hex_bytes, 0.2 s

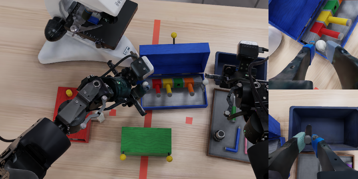R 267 809 360, 9 76 64, 99 0 -14, 11. L 28 810 318, 58 72 38, 54 0 -84, 15. Camera 890, 0 94 35, 100 0 0

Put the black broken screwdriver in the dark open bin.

7C8809851800800800FFF800800800800800800F47
